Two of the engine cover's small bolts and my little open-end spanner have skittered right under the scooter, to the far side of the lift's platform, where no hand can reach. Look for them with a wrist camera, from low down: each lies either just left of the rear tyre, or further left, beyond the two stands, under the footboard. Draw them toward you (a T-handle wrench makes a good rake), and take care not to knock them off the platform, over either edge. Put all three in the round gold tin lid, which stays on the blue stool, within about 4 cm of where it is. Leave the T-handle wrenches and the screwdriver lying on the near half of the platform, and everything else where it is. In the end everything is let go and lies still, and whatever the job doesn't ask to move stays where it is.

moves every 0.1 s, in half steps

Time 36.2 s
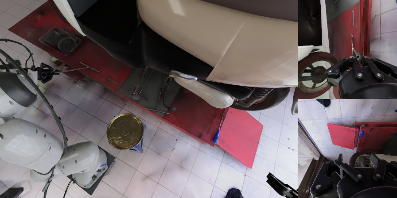C567 R616645231525588541415499553089e524601112 L352692378553565554463575446016e395584279

L499506494
L502508499
L501508502
L501508502
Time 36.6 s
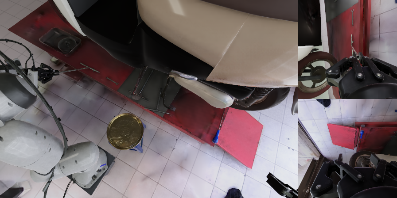C567 R616645231525588541415499553089e524601112 L353692378552566554462575445016e396584278

L499506503
L498506501
L498504501
L498504501
L498504501
L502474504
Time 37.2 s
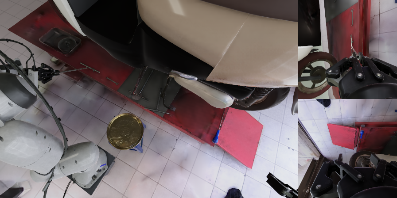C567 R616645231525588541415499553089e524601112 L353693378552566554462574445015e396583277

L504444507
L536398500497504504490
L565356492497506508490
L592332470495512518490
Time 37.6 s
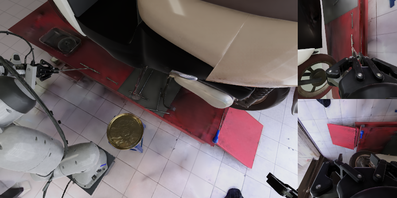C567 R616645231525588541415499553089e524601112 L357684378551572548457569442015e399581271

L609328446494518523490
L618348414489526532490
L620372396485532537490
L625398387480536541490
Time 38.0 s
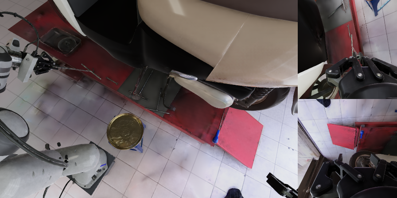C567 R616645231525588541415499553089e524601112 L372664368542585533437553444015e407576249

L629416382478540542490
L636436379478546540490
L637452376477550538490
L636474374479558535490
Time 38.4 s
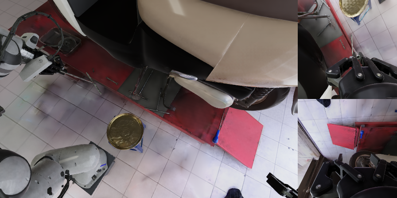C567 R616645231525588541415499553089e524601112 L391656352527596513415530457015e413577231

L635490375480564532490
L636502374481568529490
L637510372482574527490
L643510371486578525490
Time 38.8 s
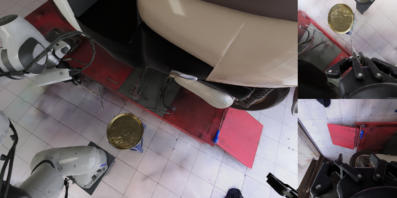C567 R616645231525588541415499553089e524601112 L412658335512599496402511487015e416580219

L647510369488582521490
L651506372494586519490
L652502375496588515490
L654496379501590511490
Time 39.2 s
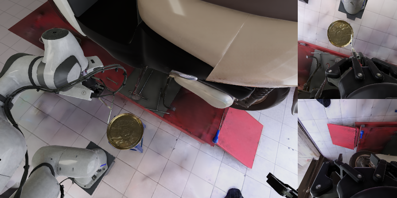C567 R616645231525588541415499553089e524601112 L436660319498600491404500528015e412585209

L657492384501592506490
L660490387500592504490
L663492388499594503490
L663492392497592504490
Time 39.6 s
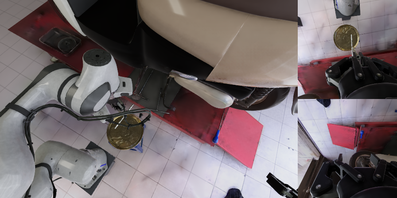C567 R616645231525588541415499553089e524601112 L461660304490599498427494568015e404588205

L666492398497590504490
L676486417502584504490
L688484433504578503490
L698484453508568503490
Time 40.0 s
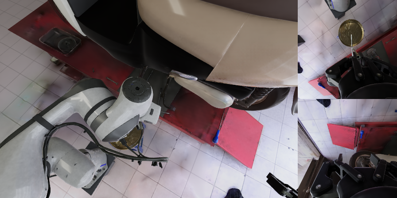C567 R616645231525588541415499553089e524601112 L484659291487599509460486591015e401586208

L705486467509560504490
L706488483513554507490
L706490492515552508490
L705492499517548507490
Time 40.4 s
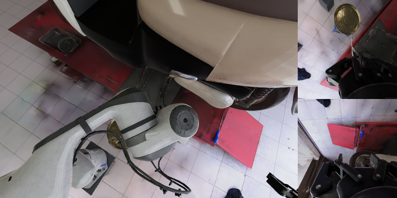C567 R616645231525588541415499553089e524601112 L512658287490596525488474596015e411580219

L704494501517544507490
L694498504519542506490
L688504505520540504490
L661520505523534502490
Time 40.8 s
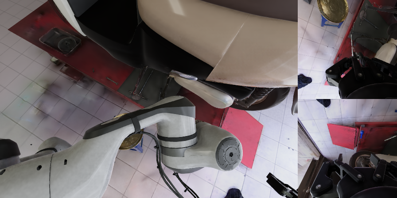C567 R616645231525588541415499553089e524601112 L537658286495590543511458590015e425577233

L636534504529530499490
L594562505536522496490
L563584505543518492490
L531610509550514489490
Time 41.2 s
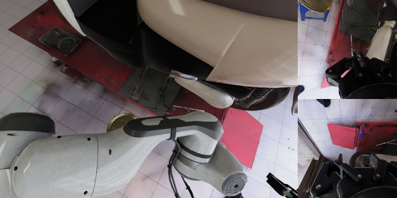C567 R616645231525588541415499553089e524601112 L551667287503578563520438576015e435578246

L512628512554512487490
L503646519557512485490
L498656528557510485490
L499666547559506484490
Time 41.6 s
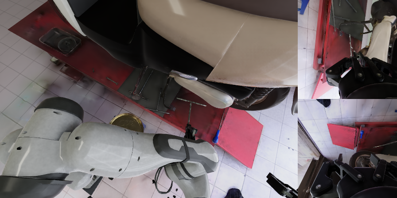C567 R616645231525588541415499553089e524601112 L551688290516554583519416551015e446582257

L502672562560504486490
L505626551542500490490
L505574533524498495490
L509518522513494498490
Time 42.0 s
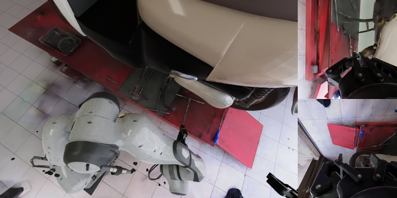C567 R616645231525588541415499553089e524601112 L550711294522538590517408535015e464595268

L515472522512494496490
L512462519510494497490
L506466517511494499490
L500474513507496501490
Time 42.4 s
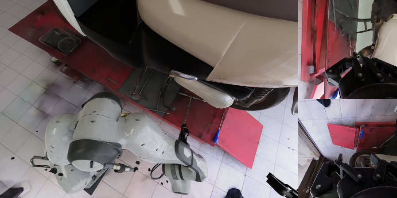C567 R616645231525588541415499553089e524601112 L552709296521535591514406532015e465596269

L497484508505496502490
L496492504
L495496503
L496500500
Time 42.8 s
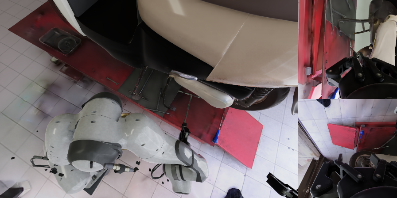C567 R616645231525588541415499553089e524601112 L552707297520533592514406530015e465596269

L496500500
L496500500
L497522539505504506490
L500544580513508509490
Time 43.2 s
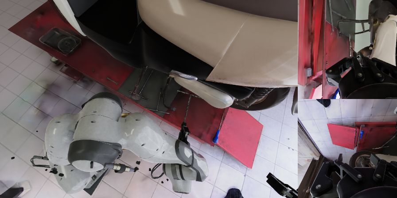C567 R616645231525588541415499553089e524601112 L551707299519532593516406529015e466597269

L528562615521508505490
L553582630522508500490
L585588630522504496490
L606588628521502492490
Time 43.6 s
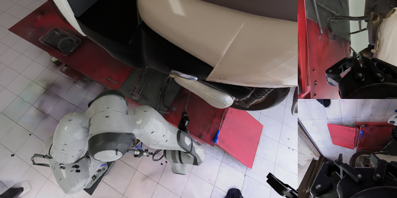C567 R616645231525588541415499553089e524601112 L557713319522520595518403517015e471604275

L622576625517502489490
L632564626513502491490
L637550628508502494490
L642542633
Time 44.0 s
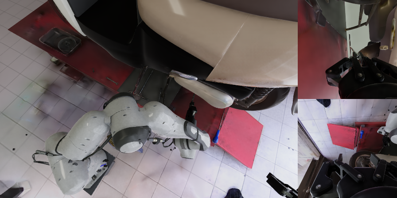C567 R616645231525588541415499553089e524601112 L574718338522512597514401509015e480619280

L629540626
L615540619
L585546594
L560552571496504502490
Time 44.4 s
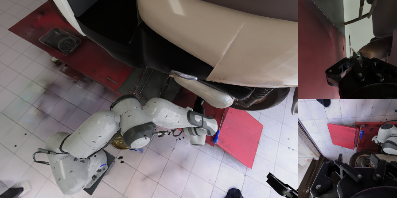C567 R616645231525588541415499553089e524601112 L587718354521512597513401509015e483630283

L540556545493504504490
L529554528491506504490
L521552521489506505490
L516548519487504504490
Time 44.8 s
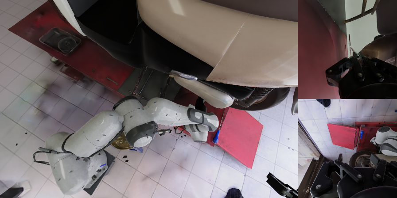C567 R616645231525588541415499553089e524601112 L591721357522514597515402511015e485635284

L509548513488504504490
L501548511488502504490
L492544493488502504490
L484540477487502502490
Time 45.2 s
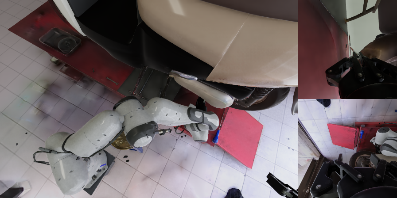C567 R616645231525588541415499553089e524601112 L592722357522516596516402512015e485636284

L476532456487502502490
L468524440488502504490
L456510426488502504490
L447498415488502504490
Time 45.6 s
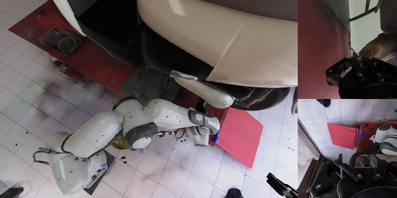C567 R616645231525588541415499553089e524601112 L590723349522520595518403517015e484632283

L433492401488504504490
L422488393487504504490
L414484386486504503490
L411480383486504503490
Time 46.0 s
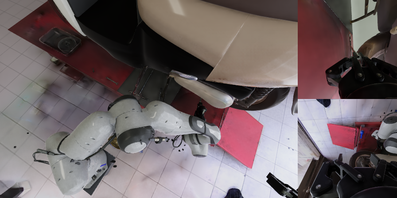C567 R616645231525588541415499553089e524601112 L584720333523526594521405522015e481621279

L408478383486506503490
L406476383486506503490
L408474387484506504490
L409470389484504504490
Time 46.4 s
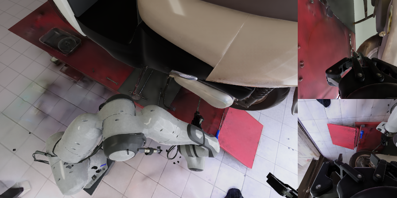C567 R616645231525588541415499553089e524601112 L575715315524533591524407527015e476609273

L413464396480506505490
L414458400479508506490
L420452406475510508490
L422450409474510511490
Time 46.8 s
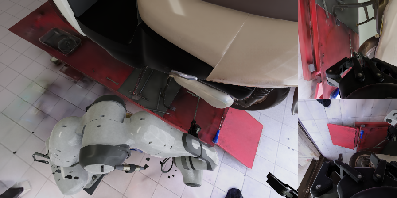C567 R616645231525588541415499553089e524601112 L566709299524542587528411535015e468597267

L424450415472510512490
L425452417474510511490
L428456418476512510490
L429460415477512512490
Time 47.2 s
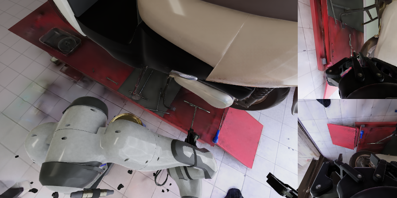C567 R616645231525588541415499553089e524601112 L558701285524554581534417545015e456587259

L433464415479510511490
L435466414480508510490
L444472423483508506490
L451478433485508505490
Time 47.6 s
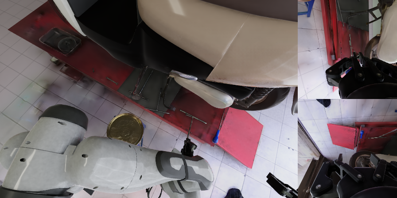C567 R616645231525588541415499553089e524601112 L550695271523562575540424551015e445581251

L459484449488506504490
L466490459490504503490
L479496475494504501490
L488500488
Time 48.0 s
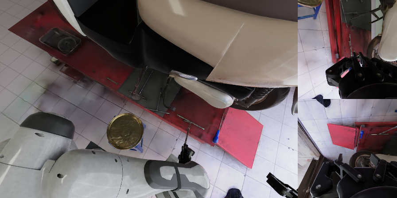C567 R616645231525588541415499553089e524601112 L546693264523565573542426553015e440579246

L494504496
L496506500
L497506499
L497506499
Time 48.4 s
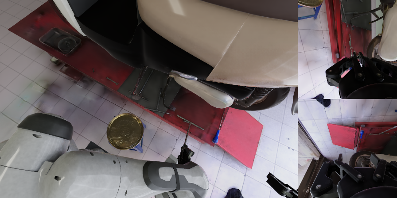C567 R616645231525588541415499553089e524601112 L545693264523565572542426553015e439578245

L498504501
L497502504
L499502503
hold
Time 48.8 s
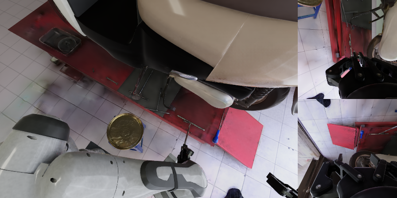C567 R616645231525588541415499553089e524601112 L545693264524565572542426553015e438578245

L500504500
L499504498
L501504497
L515492517
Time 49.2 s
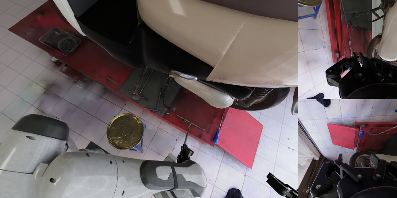C567 R616645231525588541415499553089e524601112 L545693264524566571542426553015e437578245

L532480538501498502490
L537476557506498499490
L544478570510498497490
L525510581520498490490
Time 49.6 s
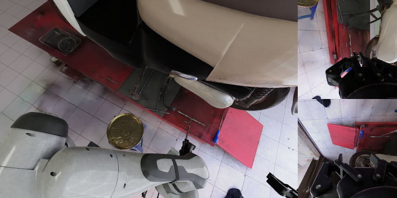C567 R616645231525588541415499553089e524601112 L547690270523565572541426553015e438578246

L508544588529500486490
L488578593535498480490
L472602592538498477490
L468620588543498474490
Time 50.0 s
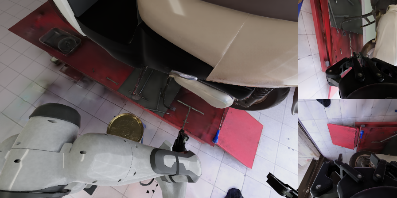C567 R616645231525588541415499553089e524601112 L544700287528550582535415539015e446581253

L469628582546500471490
L477636571547502468490
L486642563547504468490
L503640537543504470490
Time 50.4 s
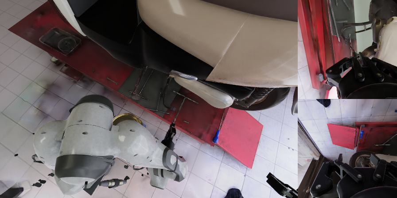C567 R616645231525588541415499553089e524601112 L535718299531528591525405520015e463593264

L516636514539504471490
L528616497534504474490
L531604491530504479490
L529588490524504481490
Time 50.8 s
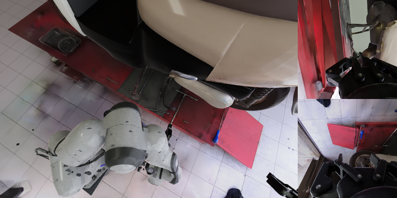C567 R616645231525588541415499553089e524601112 L535732301533511594516401506015e481612267

L527576491521506483490
L523556493514506488490
L521540492511506490490
L519526493507506492490
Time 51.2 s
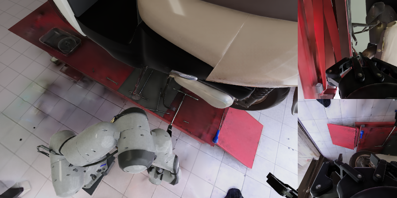C567 R616645231525588541415499553089e524601112 L536738301532505595513401501015e487622266

L517518494505508493490
L514516493505508493490
L514516493505508493490
L512514492506506495490
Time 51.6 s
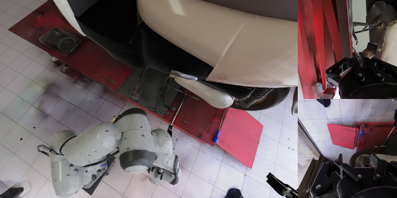C567 R616645231525588541415499553089e524601112 L537740301533503594511401500015e488624265

L509510491504506496490
L507506492
L504500496
L502494499
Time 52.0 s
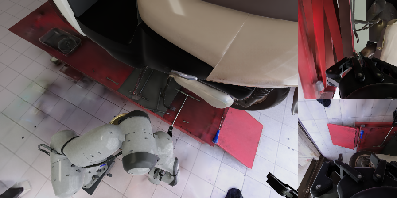C567 R616645231525588541415499553089e524601112 L538741300536501593510400498015e489627264

L499492503
L499494503
L499494503
L499494503500498500535
L499494503500498500535
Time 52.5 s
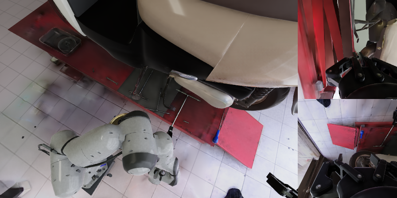C567 R616645231525588541415499553089e524601112 L538741300536501593509400497020e489627264

L498494501500498500534
L496496500499498503526
L492498493499500503517
L488498486499500503509
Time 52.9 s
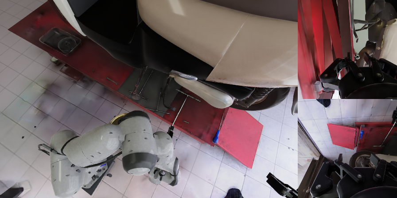C567 R616645231525588541415499553089e524601112 L539741300536500593509400497049e489626264

L476498456
L466498427
L458498407
L454498398
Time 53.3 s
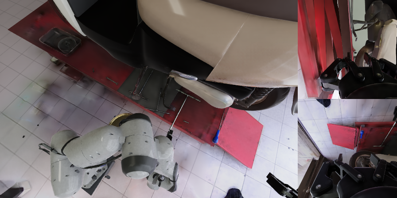C567 R616645231525588541415499553089e524601112 L536740291536501593510400498050e489625261

L445484438493498526496
L435470486486498549500
L429452528481496570492
L425438555473494580495
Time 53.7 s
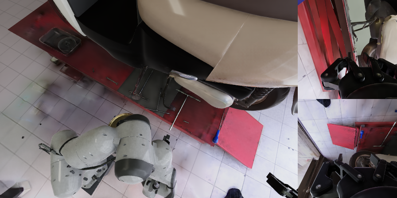C567 R616645231525588541415499553089e524601112 L529738286534513593530405502043e485617260

L419426562469494582492
L416420560467494581500
L410420552466492575492
L407424546462490568500
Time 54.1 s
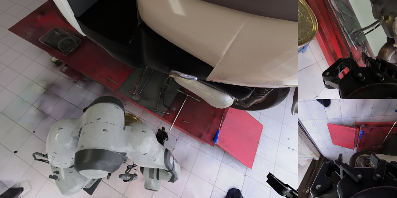C567 R616645231525588541415499553089e524601112 L519729296518539591563425520034e465595265

R478534536498516505494 L403428544460484558500
R457570571497530513494 L401430544456478551500
R437602603495542518489 L401432547455470540500
R430622620495548521494 L401432547454462534500
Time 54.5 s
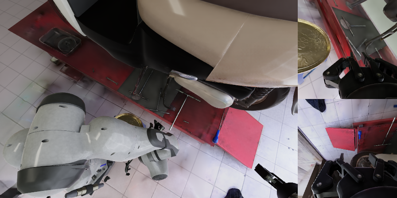C567 R610653239526590536423496564079e525596118 L504719304491558581574450544032e445582259

R431626626493552521489 L400436550453458523500
R433626627494554523494 L401440552453456517500
R436624628494554523487 L401446556453460508500
R437620630495554525493 L402450560456466502500
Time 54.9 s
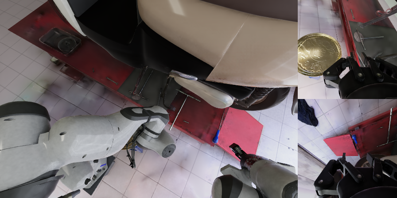C567 R598671256525593526443492582066e530585135 L489710313466572561564470571032e432577251

R439618633495554525488 L401454562459474494500
R436618637496554524494 L401458565462480487500
R433620638497554526489 L402460569467490478500
R431620639497554526493 L401462571471496472500
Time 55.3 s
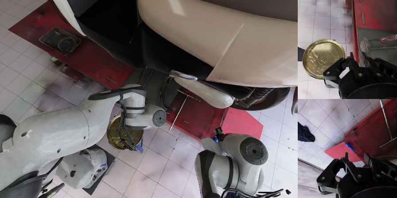C567 R587688273521596518468490594053e539578159 L474704325463583542553481583032e422575245

R432620641495554527489 L401464574474502466500
R429622645496554529494 L401466576477506462500
R425622646499554530490 L405478583477508462500
R422626648498556532494 L408490588478508464500
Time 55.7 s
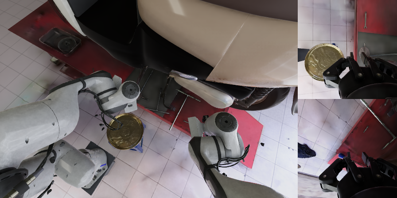C567 R578704290516598511494490599041e559579183 L458699338478593530549484585032e413575240

R420630645496556533489 L415514603478508469500
R418632641494556532494 L420536618478510473500
R441600601493540521500 L426562639475510481500
R464564563492526511500 L430586660474510488500
